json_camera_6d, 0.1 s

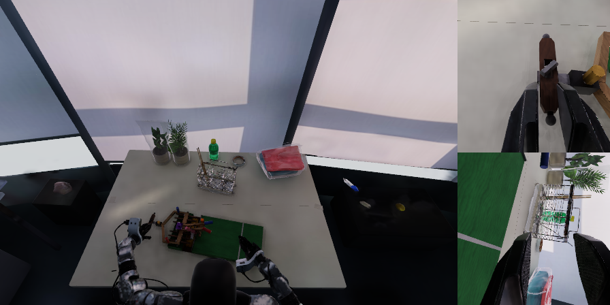R 53 374 928, -61 -40 68, -11 -81 -57, 34. L -387 348 1050, 23 -28 93, 97 1 -23, 15. Camera 1073, 3 -69 -73
{"right": {"position": [0.053, 0.374, 0.928], "rotation": [-0.786, 0.424, -0.451, -0.109, -0.812, -0.573], "gripper": 0.034}, "left": {"position": [-0.387, 0.348, 1.050], "rotation": [-0.052, -0.961, -0.271, 0.972, 0.013, -0.234], "gripper": 0.015}}

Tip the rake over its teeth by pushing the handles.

{"right": {"position": [0.052, 0.374, 0.928], "rotation": [-0.786, 0.424, -0.451, -0.110, -0.812, -0.573], "gripper": 0.034}, "left": {"position": [-0.386, 0.354, 1.054], "rotation": [-0.076, -0.964, -0.254, 0.967, -0.009, -0.253], "gripper": 0.028}}
